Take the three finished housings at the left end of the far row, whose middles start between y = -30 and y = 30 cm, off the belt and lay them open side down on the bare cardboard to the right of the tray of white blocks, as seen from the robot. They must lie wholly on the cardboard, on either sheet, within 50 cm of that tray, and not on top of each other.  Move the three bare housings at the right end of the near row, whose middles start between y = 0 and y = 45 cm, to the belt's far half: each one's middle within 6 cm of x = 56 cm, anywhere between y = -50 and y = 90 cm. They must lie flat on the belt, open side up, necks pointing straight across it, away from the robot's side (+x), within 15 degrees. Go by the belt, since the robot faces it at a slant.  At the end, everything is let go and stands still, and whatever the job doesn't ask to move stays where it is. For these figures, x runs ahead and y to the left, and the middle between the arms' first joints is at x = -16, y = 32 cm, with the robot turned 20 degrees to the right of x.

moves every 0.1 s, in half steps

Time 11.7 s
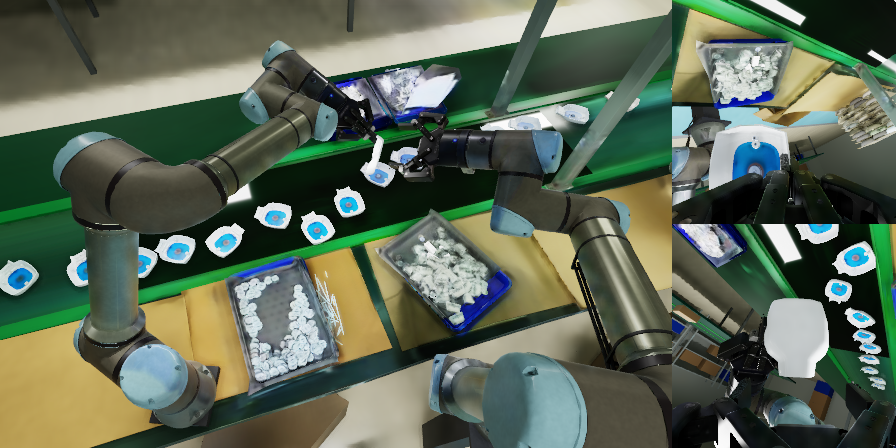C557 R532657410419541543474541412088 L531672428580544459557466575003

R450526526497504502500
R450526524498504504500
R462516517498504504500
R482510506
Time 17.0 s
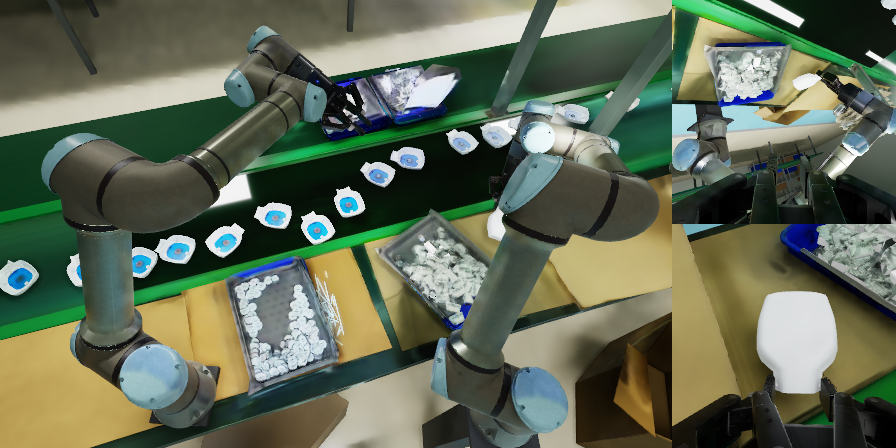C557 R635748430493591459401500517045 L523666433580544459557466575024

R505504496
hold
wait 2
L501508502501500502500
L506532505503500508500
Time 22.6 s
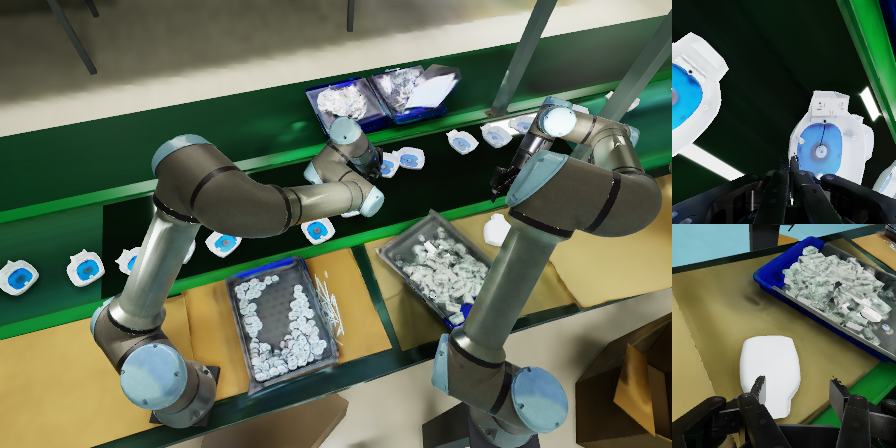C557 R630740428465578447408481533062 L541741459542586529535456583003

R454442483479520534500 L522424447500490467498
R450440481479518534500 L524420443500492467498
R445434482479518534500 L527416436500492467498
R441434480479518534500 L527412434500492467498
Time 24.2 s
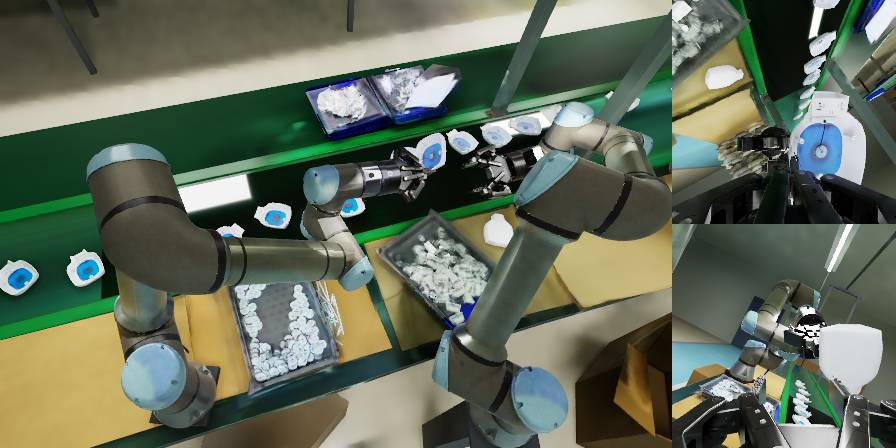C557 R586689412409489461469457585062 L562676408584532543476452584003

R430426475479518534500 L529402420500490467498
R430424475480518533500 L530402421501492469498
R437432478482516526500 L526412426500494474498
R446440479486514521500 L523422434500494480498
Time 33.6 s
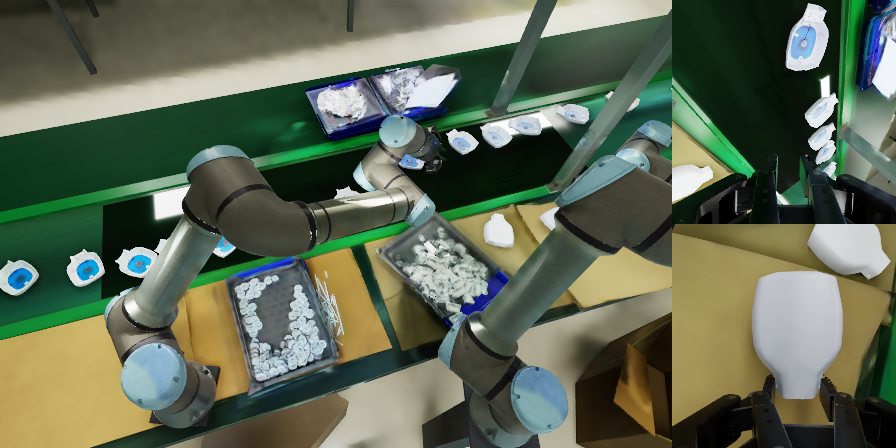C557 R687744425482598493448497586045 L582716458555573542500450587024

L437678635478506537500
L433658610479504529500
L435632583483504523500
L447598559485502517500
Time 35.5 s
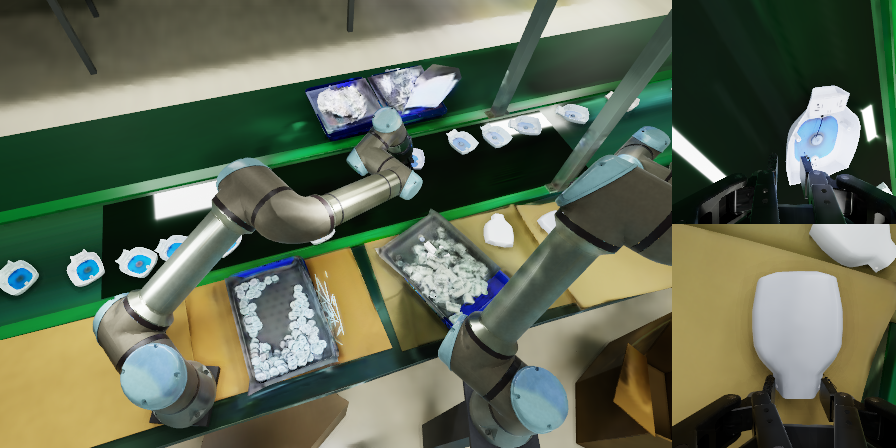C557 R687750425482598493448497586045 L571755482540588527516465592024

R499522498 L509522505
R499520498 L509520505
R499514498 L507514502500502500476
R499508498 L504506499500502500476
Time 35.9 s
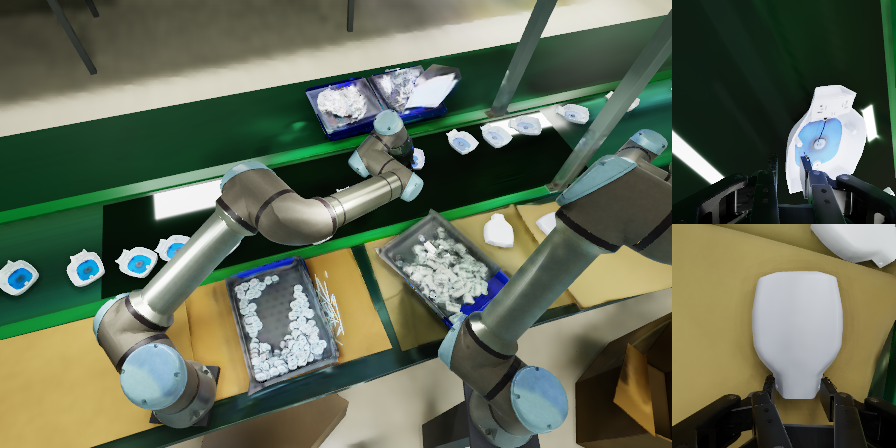C557 R687752425482598493448497586045 L572758483540588526516465592017

R499506498498500501518 L502502499500500500477
R499504498498500501518 L500500500500500500491
R499504498500500500518
R499502498500500500511
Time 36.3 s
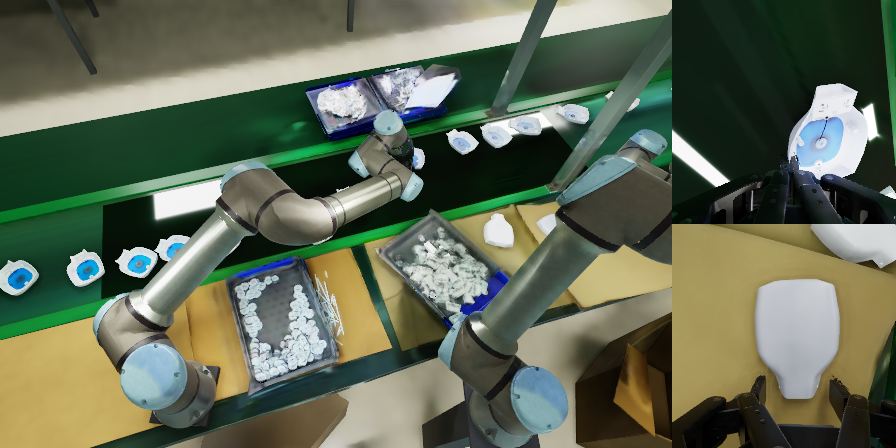C557 R687752425482598493448497586062 L572758483540588526516465592002

R499478498 L500476500
R500450500 L500452500
R497446500492506509500 L502442499497492492498
R493458498483512518500 L503450498492486483498
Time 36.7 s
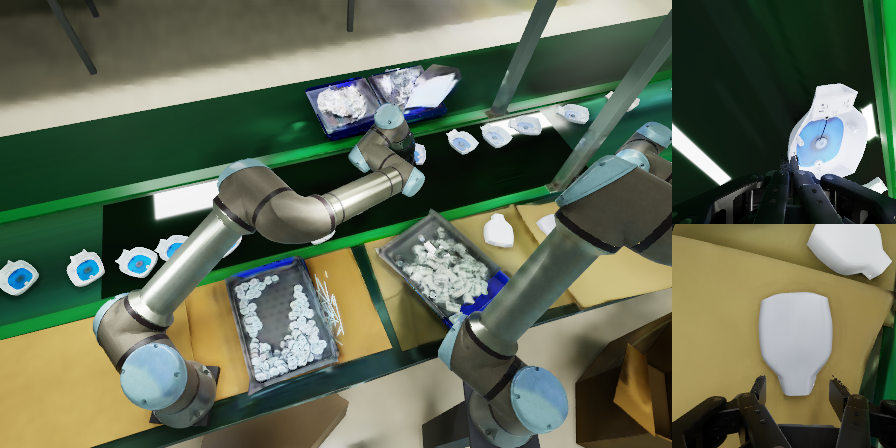C557 R687745425479597490450498587062 L572751482541587526513466593002

R482466496475518527500 L503456488488482474498
R472466494475518530500 L502452483486482473498
R463462491473520531500 L503444475488480471498
R459460489475520530500 L504440472486480473498
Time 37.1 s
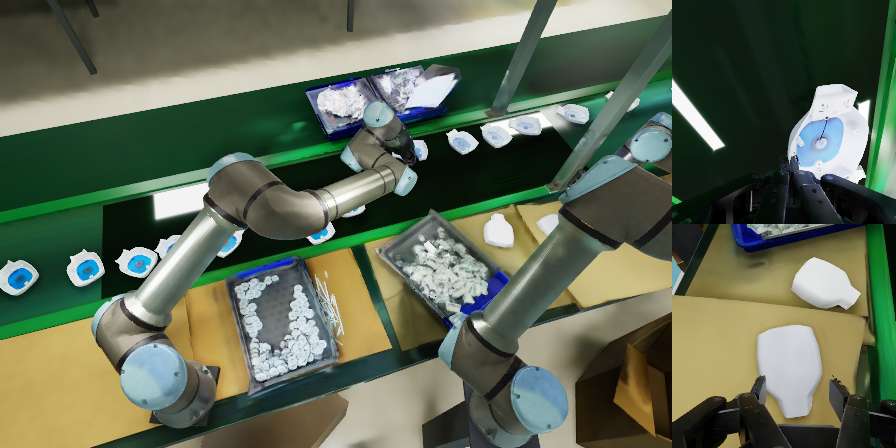C557 R682739424462590479459503591062 L573745479551582525499472596002

R450456488473520531500 L504434466486480473498
R446454486473520531500 L505430464486480473498
R441450485473520531500 L504426459489480473498
R438448485475520530500 L507424454488480471498
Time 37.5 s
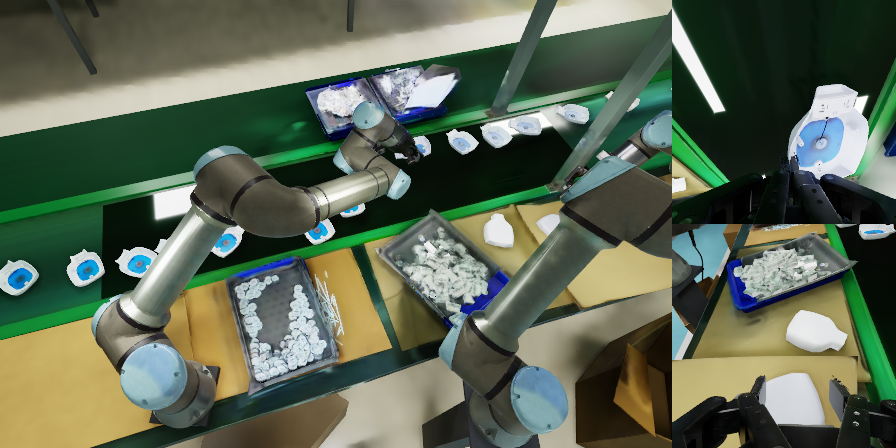C557 R673730421442576471470513594062 L573733473562574526482482597002

R432446484475520530500 L508420451488480471498
R429446484473520531500 L506418449486480473498
R425444482473520531500 L507414447486480473498
R424444483473518531500 L506414445486480473498
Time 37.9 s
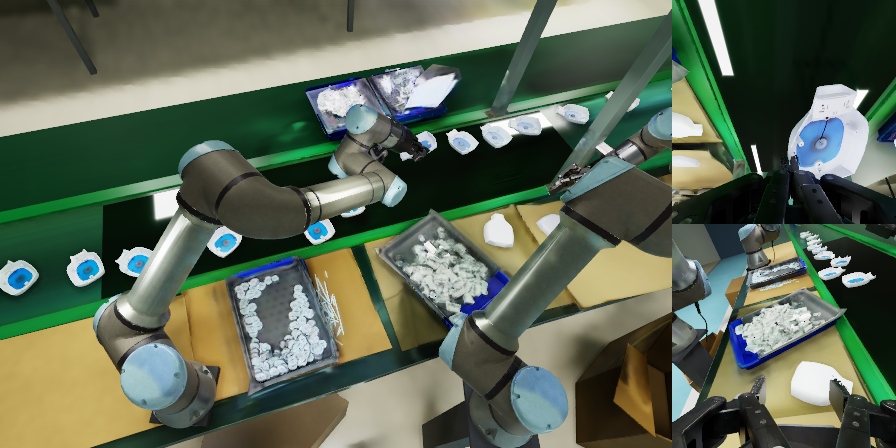C557 R658718418423556468479525595062 L575716463572564529465496594002

R423440482475518530500 L506412442488480471498
R421438483473520531500 L506410442489480473498
R417438481473520531500 L508408441486480473498
R417436481473520531500 L508408441486480473498
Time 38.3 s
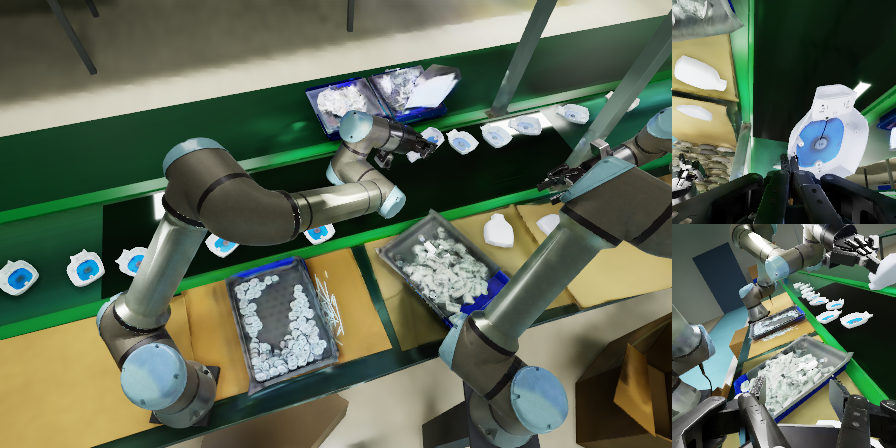C557 R643707414410534471485538591062 L576700452578553534454511588002

R416436479475518530500 L506408439486482473498
R415434482475520530500 L506408439489480473498
R414436481474520528500 L506408439488480471498
R414436481472520529500 L508408438488480471498
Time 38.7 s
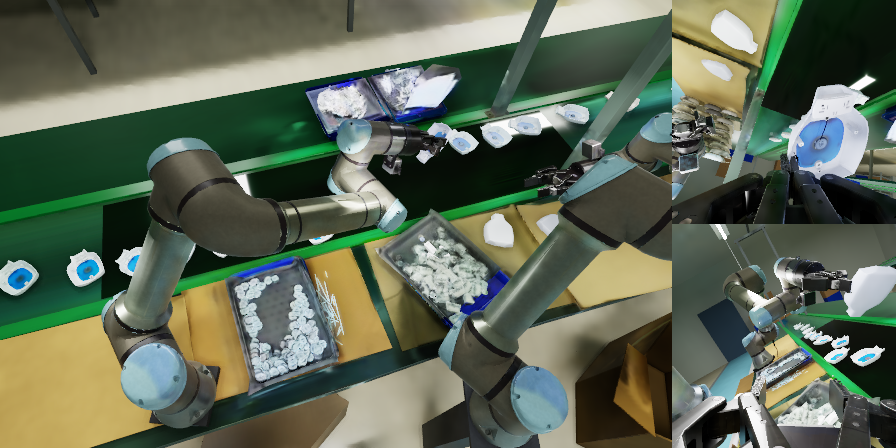C557 R628695411403512479488550586062 L577684441581542540447527580002

R414436481473518531500 L505408438486482473498
R414436481473518531500 L505406438486480473499
R415436482475520530500 L505408438486480473498
R414438481475520530500 L506408439488480471498
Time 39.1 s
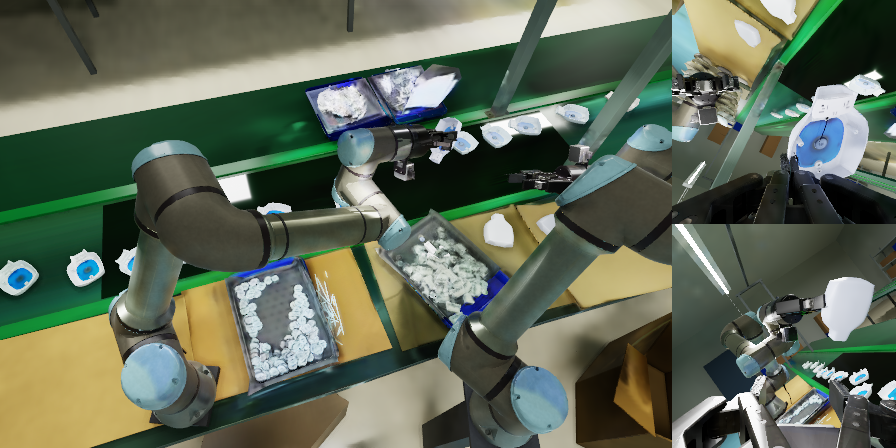C557 R612684407401490492487562578062 L578668430582531547443543570002

R415438482475520530500 L506410439486480473499
R416438479475518530500 L505410441486480473499
R415436482475520530500 L505410438486480473499
R414436481473520531500 L504408436488480471499
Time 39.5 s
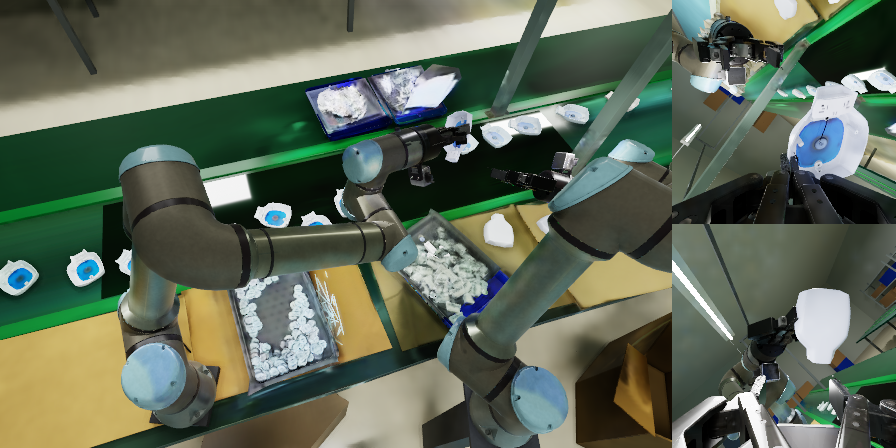C557 R599673404404473505484570570062 L579653420581523555443557560002

R418440482477516526500 L505412438489484476499
R423446482482514522500 L504418444491486479499
R453468488491508512500 L501450466495492491499
R479486493496504505500 L501476484
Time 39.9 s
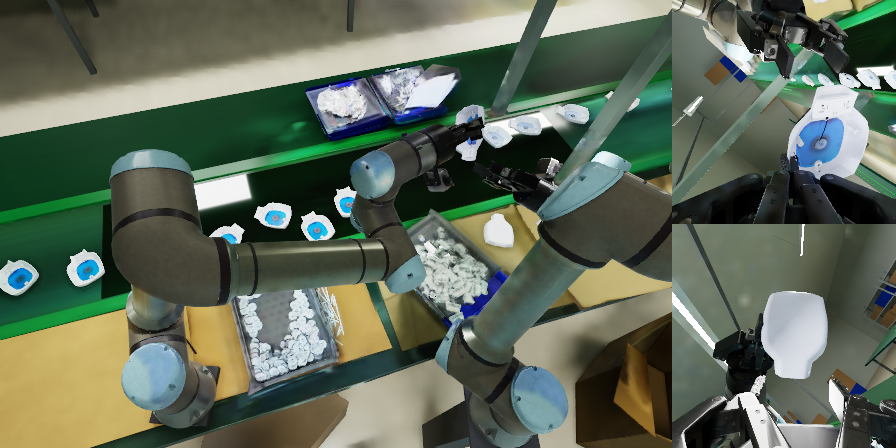C557 R585664401410460518479576562062 L580639410578516561446567551002

R500500500 L500496500
L500496500
L500496500
hold
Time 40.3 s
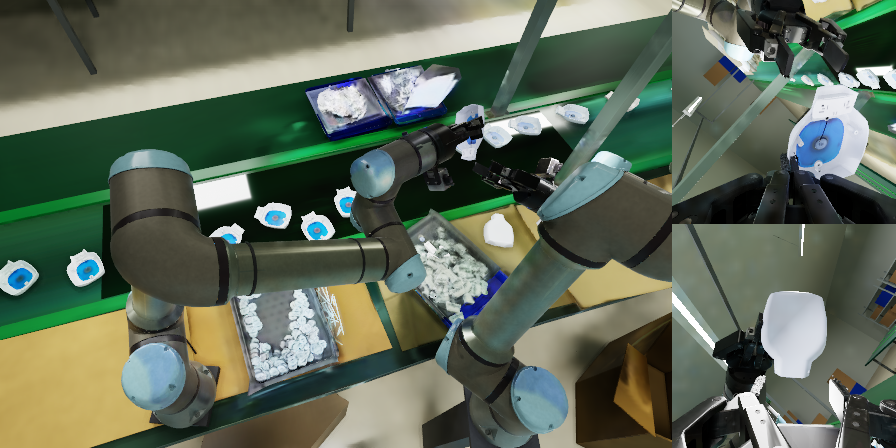C557 R585663401410460518479575562062 L580639410577516561446567551002

hold
R492498499497500502500
R484496499492502506500
R478492502492502506500
R480490503494502505500
R483492501
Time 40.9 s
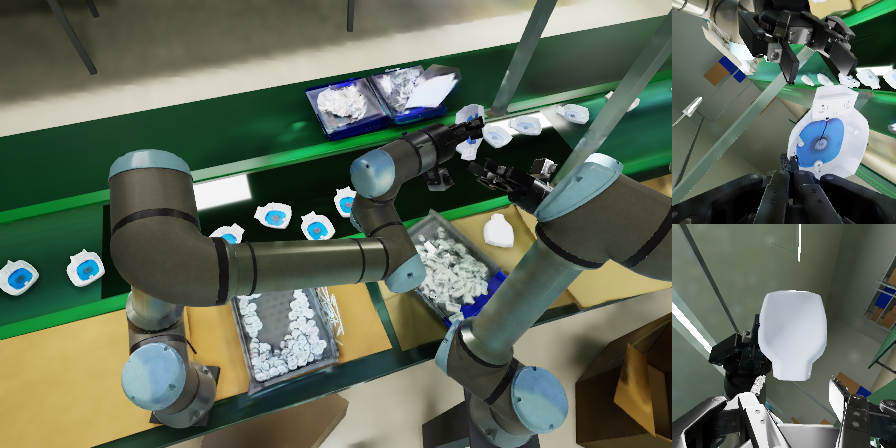C557 R582662402412458521477577559062 L580639410578516561446567551002

R486492501498500504500
R486492501
R486492501
R488494501
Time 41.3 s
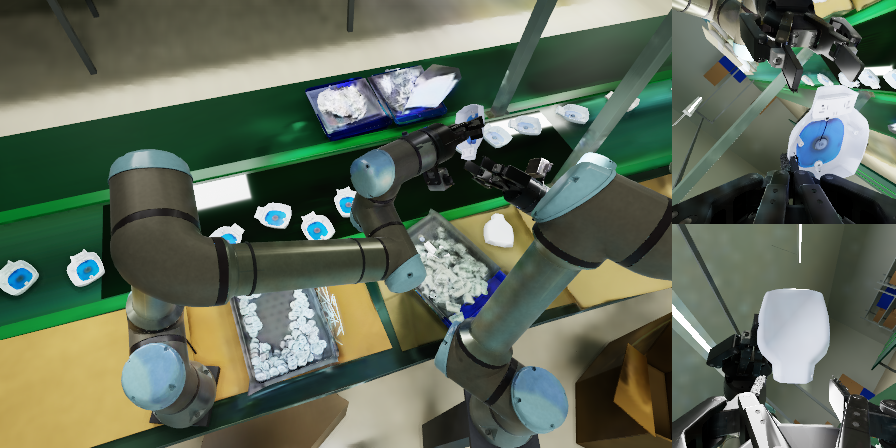C557 R580661402412457521476577559062 L580639410578516561446567551002

R476484506497500502500
R462474509
R469478506
R487488503
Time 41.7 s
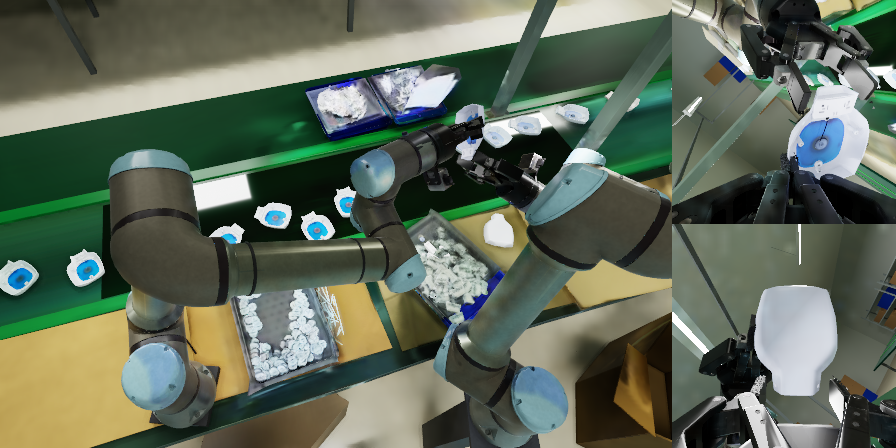C557 R575658403413456521475578557062 L580639410578516561446567551002

R500498500500502500460
R500498500500502500460
R499498498500500500460
R500498500500500500460
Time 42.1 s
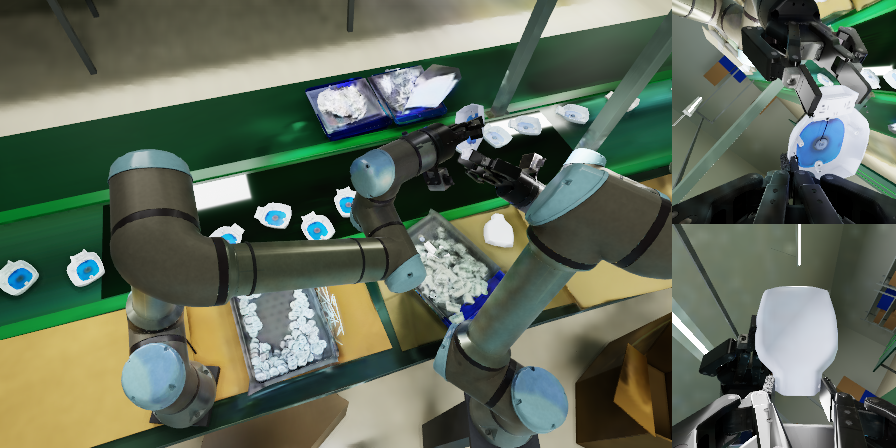C557 R575658403413456522475578557045 L580639410578516561446567551002

R500498500500500500460
R500500500500500500460
hold
hold
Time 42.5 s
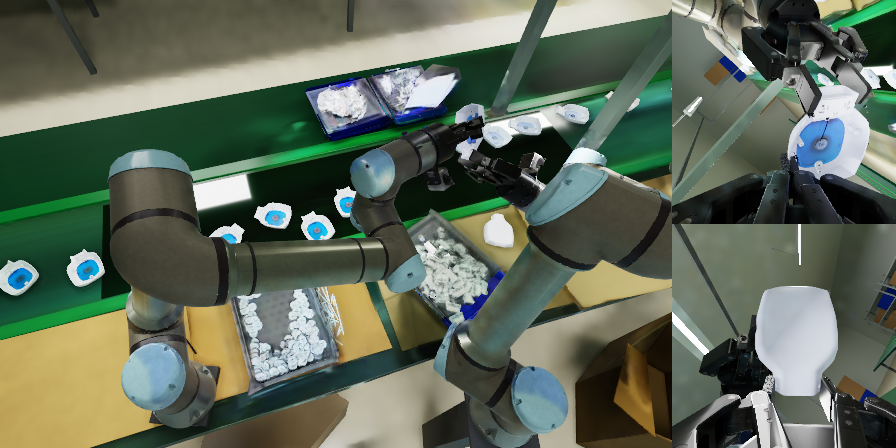C557 R575657403413456522475578557045 L580639410578516561446567551002

L500500500500500500522
L500500500500500500522
L500500500500500500522
L500500500500500500510
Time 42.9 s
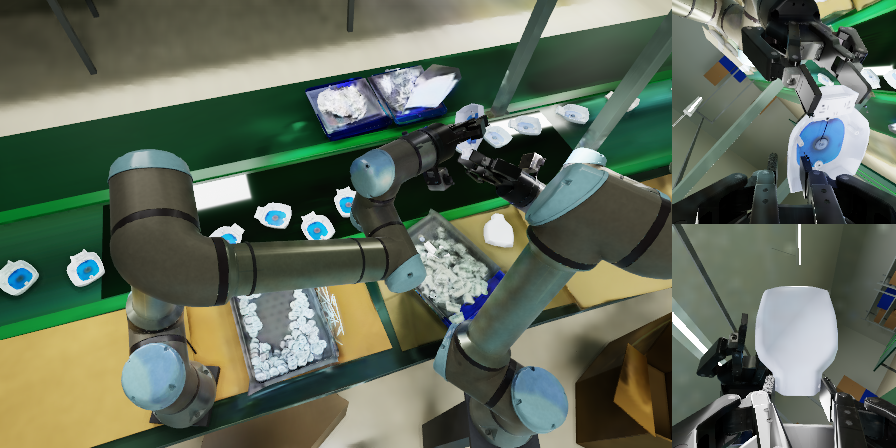C557 R575658403413456522475578557045 L580639410578516561446567551024

L486488488
L473476478
L460464468
L460464468
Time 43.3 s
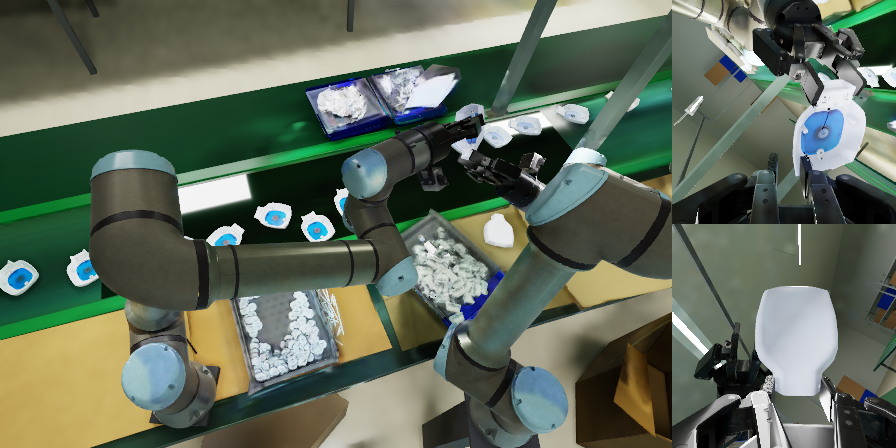C557 R575658403413456522475578557045 L575634406578516561446567551024

L473476478
L488490491
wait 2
R502500499
R505504496508500497490
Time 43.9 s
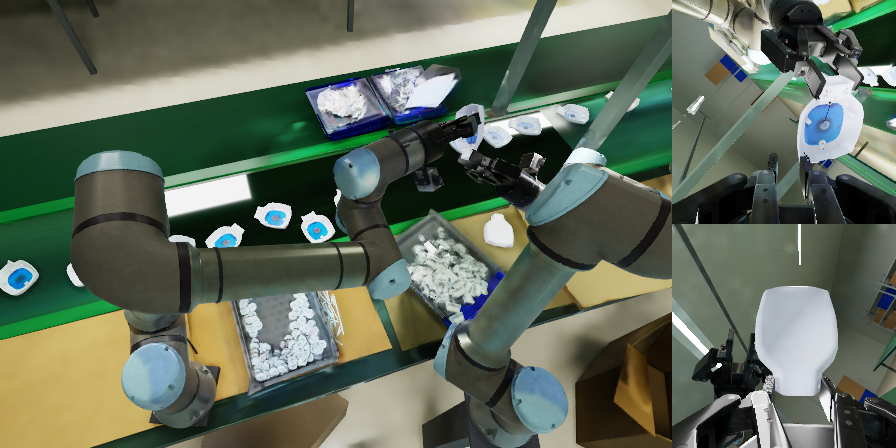C557 R575658403413456522475578557045 L573632404578516561446567551024

R514510492516500495490
R522516486528498494490
R529524482534496491490
R537534479541494488490
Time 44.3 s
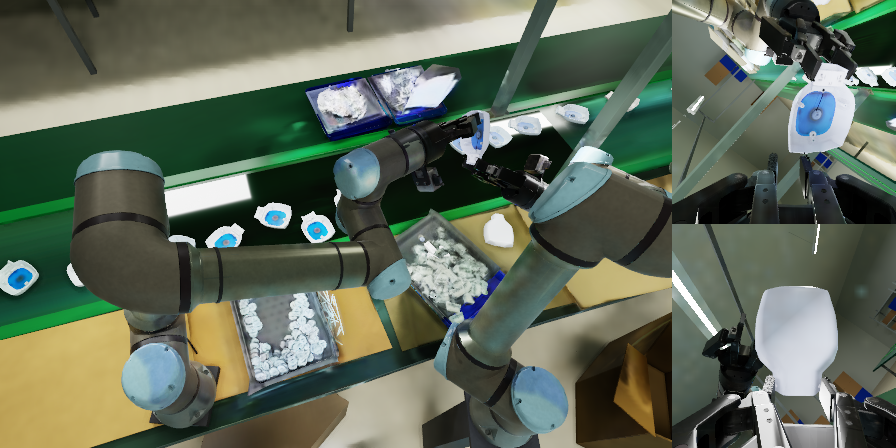C557 R578660401411457514477570568045 L573632404578516561446567551024

R544548476546494484490
R552560472554492481490
R561574471556490477490
R570588473560486473490
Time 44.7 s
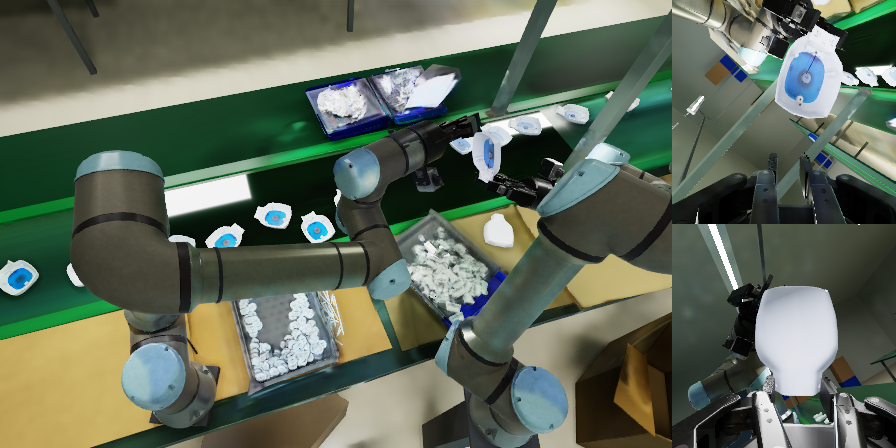C557 R587671396406466497480547586045 L573632404578516561446567551024

R583602476560484469490
R595616482560482466490
R609626487559480462490
R622634494557478459490
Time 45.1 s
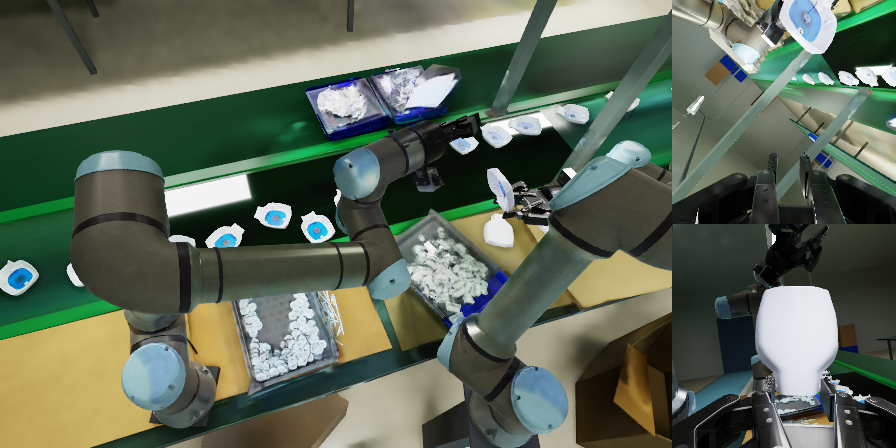C557 R607695392403497475475512596045 L573632404578516561446567551024

R638638502556478454490
R651638509552478452490
R665634517548478450490
R676624521542480447490
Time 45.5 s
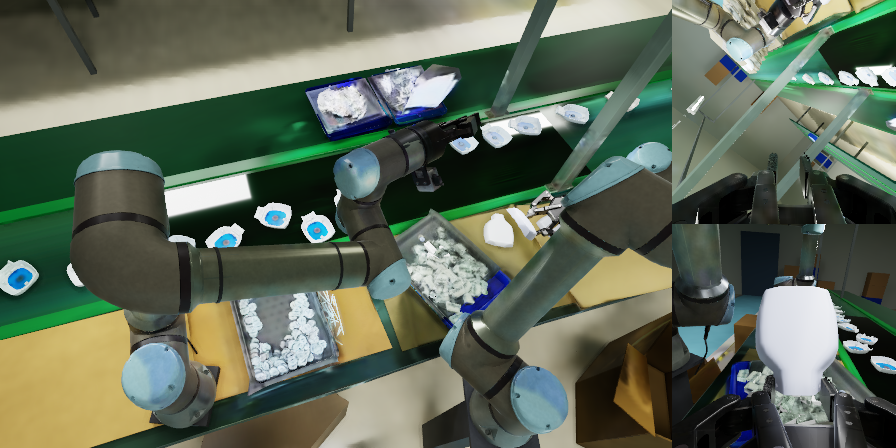C557 R635720394413536467462491592045 L573632404578516561446567551024

R684612525537482446490
R688598527534482446490
R686584528529484450490
R680568527525486450490
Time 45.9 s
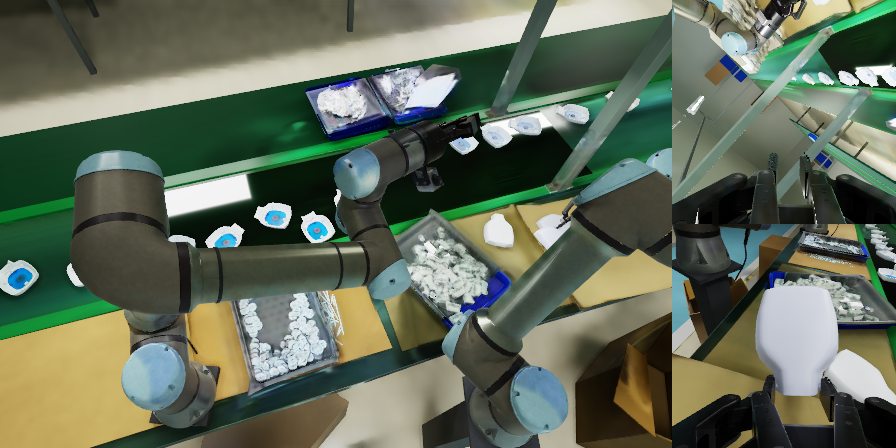C557 R665736398432566469449487585045 L573632404578516561446567551024

R669552526520488454490
R653538521515490458490
R632526517511492466490
R608516512509494473490
